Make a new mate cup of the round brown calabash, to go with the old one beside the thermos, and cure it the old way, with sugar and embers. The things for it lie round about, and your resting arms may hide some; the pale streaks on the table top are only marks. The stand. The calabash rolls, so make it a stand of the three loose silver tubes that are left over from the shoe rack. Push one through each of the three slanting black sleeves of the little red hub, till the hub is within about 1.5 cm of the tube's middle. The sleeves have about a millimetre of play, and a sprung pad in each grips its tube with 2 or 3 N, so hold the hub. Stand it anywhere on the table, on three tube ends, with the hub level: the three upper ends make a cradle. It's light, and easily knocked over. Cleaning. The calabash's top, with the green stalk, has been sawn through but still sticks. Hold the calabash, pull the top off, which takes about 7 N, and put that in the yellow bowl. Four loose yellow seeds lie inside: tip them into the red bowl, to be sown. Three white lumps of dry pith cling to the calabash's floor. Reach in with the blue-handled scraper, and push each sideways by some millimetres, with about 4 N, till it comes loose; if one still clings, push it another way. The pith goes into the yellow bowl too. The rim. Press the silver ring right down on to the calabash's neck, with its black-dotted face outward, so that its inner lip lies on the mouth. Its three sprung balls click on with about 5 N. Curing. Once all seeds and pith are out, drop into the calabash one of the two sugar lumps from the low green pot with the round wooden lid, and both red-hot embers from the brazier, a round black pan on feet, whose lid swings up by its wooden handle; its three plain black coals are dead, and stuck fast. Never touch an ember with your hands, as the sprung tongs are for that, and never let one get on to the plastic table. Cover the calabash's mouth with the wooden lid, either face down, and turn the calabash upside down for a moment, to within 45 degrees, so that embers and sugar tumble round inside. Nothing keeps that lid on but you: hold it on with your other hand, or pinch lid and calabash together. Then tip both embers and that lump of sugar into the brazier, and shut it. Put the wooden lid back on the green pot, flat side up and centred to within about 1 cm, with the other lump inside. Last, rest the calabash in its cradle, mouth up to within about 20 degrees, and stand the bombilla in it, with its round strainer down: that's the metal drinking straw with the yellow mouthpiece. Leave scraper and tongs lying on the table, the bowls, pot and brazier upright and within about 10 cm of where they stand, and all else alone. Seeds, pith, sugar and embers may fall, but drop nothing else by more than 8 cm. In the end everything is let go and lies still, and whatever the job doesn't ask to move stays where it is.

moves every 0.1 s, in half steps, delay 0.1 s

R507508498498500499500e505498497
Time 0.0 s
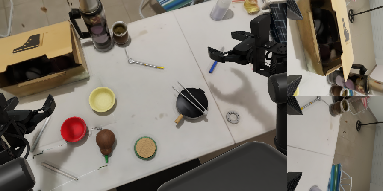C571 R567659363455558568583498556108e610650248 L409659309493558581600502507109e443649193

R526528489493502496500e517494486
R555556476488506492500e535488473
R585582460481510486500e552478459
R614598444474512482500e566468451
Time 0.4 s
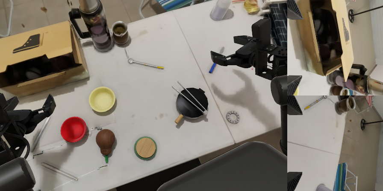C571 R573666360458563565584499555108e614648245 L409659309493558581600502507109e443649193

R635604429471514479500e576454445
R653602418469516476500e584440441
R663594404467514476500e588426442
R671578398466514473500e588412449
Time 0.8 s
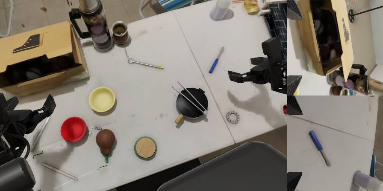C571 R603688343475582552589497546108e631636234 L409659309493558581600502507109e443649193

R673560394467514472500e583400459
R663536398469512470500e577392472
R651518404471512471500e568386487
R633504414472510473500e558386502
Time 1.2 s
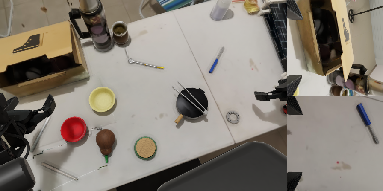C571 R634696323496594534591489539108e646616228 L409659309493558581600502507109e443649193

R615494427474506476500e547392516
R595488440475504478500e535400529
R575486451476504481500e526412539
R555486462480502484500e519424543
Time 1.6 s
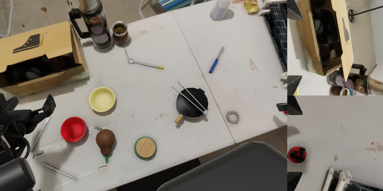C571 R650695312509598519591484538108e654598231 L409659309493558581600502507109e443649193

R538490471483500487500e512438543
R523494478484500489500e507452542
R516496482486500492500e503466538
R510498488491500495500e500476527
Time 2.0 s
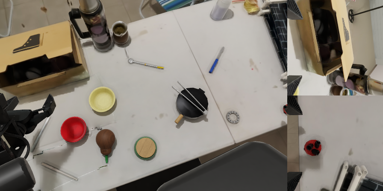C571 R657693306518598507590481540108e656586239 L409659309493558581600502507109e443649193

R507500492495500496500e500486515
R506500495e500494508
hold
hold
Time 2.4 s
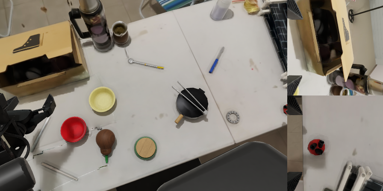C571 R657693305519598505589481540108e656584243 L409659309493558581600502507109e443649193

hold
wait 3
R504516501489502495464 L489520480489504501460
R510534503480502490464 L478542462480510503460
R508534507482500491469 L472546459479510502460
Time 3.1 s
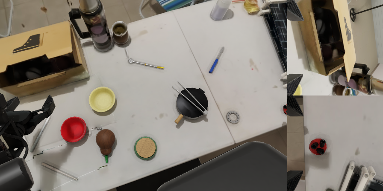C571 R658695305522598499589480540097e656584247 L408661307495561579600503505096e440648191

R512534501482502491483 L473546457479508502460
R515538500478502489500 L472548454476510503469
R513534504482500491500 L474544459479510502479
R513532500486500492500 L474546459479510502490
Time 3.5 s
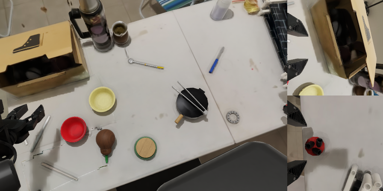C571 R660703307528595485588480542072e651585266 L401671297499574567600504496043e430640185

R514536496487502494500 L474552453476510503500
R511532497489500495500 L475546457479508502500
R512526495493500496500 L477546458479510502500
R508524494 L474550455476512503500
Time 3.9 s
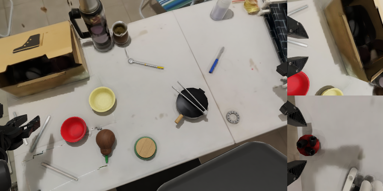C571 R662709307531593479588480543072e646586276 L397680289502583556599505488041e423633182

R507520496 L475546457479510502500
R506514495 L475546457479508502500
R506512495 L472550452476510503500
R504510495 L475544457479510502500
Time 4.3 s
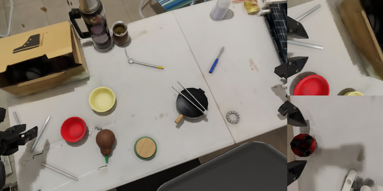C571 R663712307531593479588480543072e645587278 L392689281504591542598504480041e417626181

R503504497498500499460 L475544455479510502500
R501502496498500499460 L472548452476510503500
R503500497499500498460 L474542459480508503500
R503500497500500500460 L474540461480510503500
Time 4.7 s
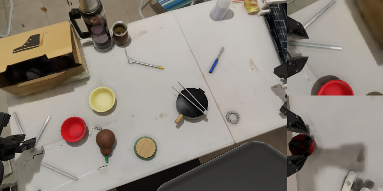C571 R663712307531592478588480543048e644588279 L387697273505596529596502474041e413620182

R503500497500500500460 L471546456476512503500
R503500497500500500460 L474540461479508502500
L487520480489504501500
L495504496
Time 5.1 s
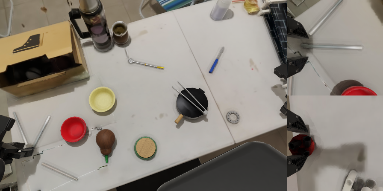C571 R663712307531592478588480543048e644588279 L383705265506599515595499468041e410617185

L496498501
hold
R501478498
R501462498
R496458505
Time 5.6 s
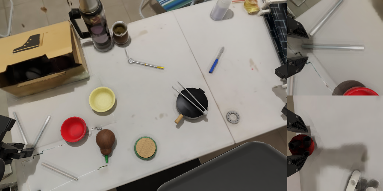C571 R664709305532592477588480543048e646587277 L383705265505599515594500467041e410616186

R493476508
R495480509
R498478506
R498478506
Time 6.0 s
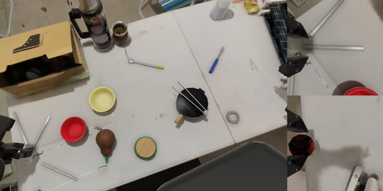C571 R663705305531592477588481543048e647586274 L382705265505599515594500467041e410616186

R498480506
R498482506
R498484506
R498484506
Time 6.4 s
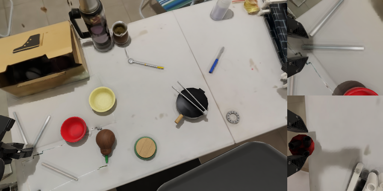C571 R663701306531592477588481543048e648585272 L382705265505599515594500467041e410616186

R498486506
R498492506
R499496504
hold
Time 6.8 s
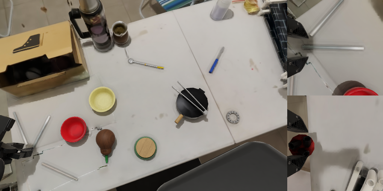C571 R663699306531592478588480543048e649585271 L382705265505599515594500467041e410616186

R499498504
R499498504
R499498504
R499498504
R499498504
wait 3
L503526505500502500484
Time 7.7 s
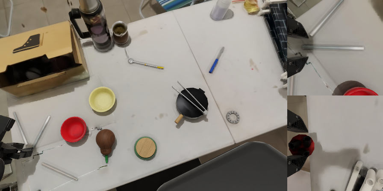C571 R663699306531592478588480543048e649585271 L382705265505599515594500467041e410617186

L505550510500502500484
L512552510500500500488
L508538509
L504524507
